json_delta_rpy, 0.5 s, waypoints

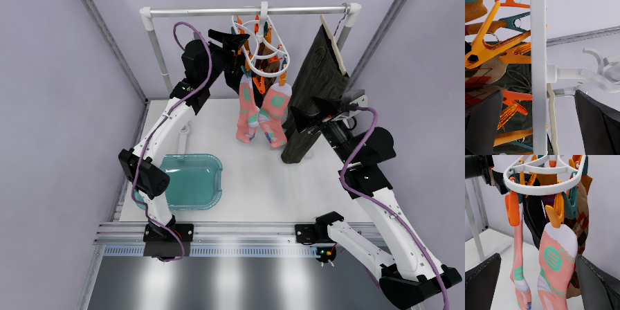R 284 -168 442, 81 51 30, 54 -84 -1, 69. L 488 -2 487, 86 -50 9, -15 -9 98, 70. Camera -122 17 865, 49 3 -87, 1 -100 -3

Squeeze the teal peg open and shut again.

{"right": {"grip": 0.81}, "left": {"position": {"x": -41.8, "y": 24.4, "z": -3.4}, "rotation": {"roll": -0.2, "pitch": 0.4, "yaw": -0.4}}}
